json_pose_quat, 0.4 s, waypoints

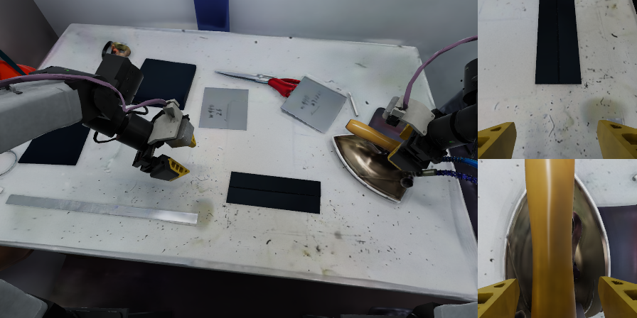R 356 -346 110, 28 23 -93, 82 -56 10, 57. L 313 103 125, -8 -74 -67, -99 10 1, 60. Camera 51 -10 600, 48 1 -88, 2 -100 0
{"right": {"position": [0.356, -0.346, 0.110], "rotation": [0.039, -0.866, -0.465, -0.180], "gripper": 0.057}, "left": {"position": [0.313, 0.103, 0.125], "rotation": [0.304, 0.615, -0.676, 0.268], "gripper": 0.060}}

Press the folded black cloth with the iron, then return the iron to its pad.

{"right": {"position": [0.354, -0.344, 0.107], "rotation": [0.041, -0.867, -0.465, -0.175], "gripper": 0.058}, "left": {"rotation": [0.305, 0.616, -0.676, 0.267]}}
